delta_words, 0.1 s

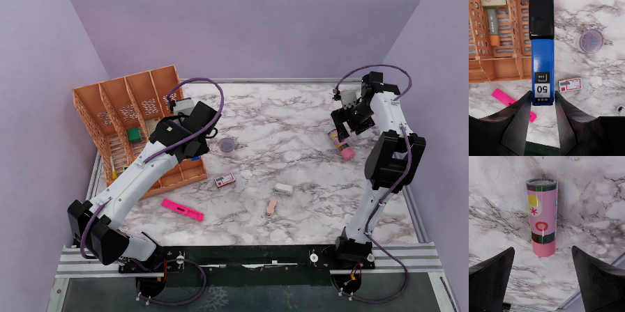R 430 869 570, -11 97 21, 91 1 42, 74. L -113 739 433, -15 77 62, 96 -4 29, 28. Camera 961, 1 88 48, 100 -2 0

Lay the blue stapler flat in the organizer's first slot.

R right 1 up 2 away 2 tipaway 1 close 1 L left 27 up 12 away 14 tipaway 6 ccw 6 tipleft 7 close 28
